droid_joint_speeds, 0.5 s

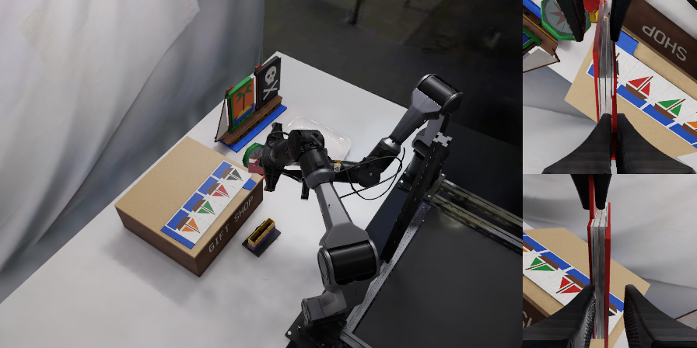R joints 72 102 -49 57 -59 -59, 283 70 241, 89 45 -6, 44 -80 41, 19. L joints -39 79 -76 17 63 102, 303 126 298, 55 -12 -82, -44 80 -41, 3. Camera -109 693 1158, 36 -49 -79, -81 -59 0

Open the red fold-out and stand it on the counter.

[0.00, 0.00, 0.00, 0.00, 0.00, 0.01, 1.00, 0.00, 0.00, 0.00, 0.00, 0.00, 0.00, 1.00]
